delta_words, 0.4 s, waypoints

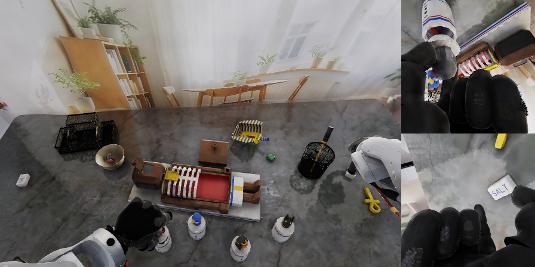R 505 654 430, 11 99 -8, -57 0 -82, 52, tips -30 -117 220, -14 -178 208, -6 -114 116, 1 -118 100, 4 -112 83. L -114 605 208, 33 94 -7, 25 -2 97, 25, tips -12 150 194, -5 175 186, -14 134 98, -5 130 90, 3 129 80. Camera 711, -1 75 66, 100 2 0

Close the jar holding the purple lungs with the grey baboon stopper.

R right 0 open 3t500500500i500500500m500500500l500500500 L left 1 down 13 near 1 tipaway 0 close 25t499500500i500500500m500500500
